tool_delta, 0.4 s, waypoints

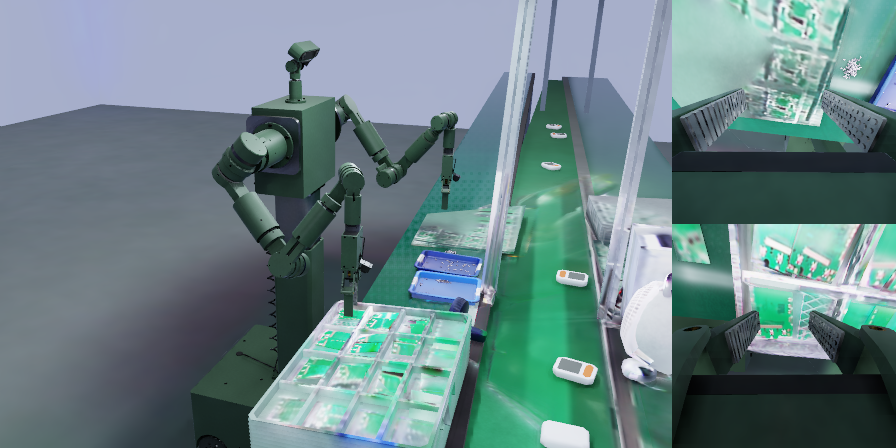R 39 771 1468, -1 100 -5, -20 -5 -98, 60. L 427 766 2307, 0 100 0, -18 0 -98, 85. Base. Head 0 36. Camera 901, 0 34 94, 100 0 0

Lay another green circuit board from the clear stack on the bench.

R502500513500500501502 L500500500500500500500 B500500500
